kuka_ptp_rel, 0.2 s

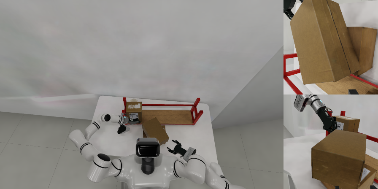R joints -33 72 -125 -101 -26 -36 41, 204 -189 155, 60 66 -45, 77 -64 9, 62. L joints -37 -79 126 81 -105 -47 -205, 382 60 172, 20 -70 -68, -7 69 -72, 0. Camera -113 19 1331, 55 2 -83, 1 -100 -1

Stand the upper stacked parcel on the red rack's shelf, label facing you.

R: PTP_REL {A1 9.56, A2 -8.48, A3 -2.13, A4 -1.20, A5 -1.36, A6 2.40, A7 7.32}
L: PTP_REL {A1 6.85, A2 0.03, A3 -1.43, A4 4.53, A5 0.72, A6 3.06, A7 8.42}
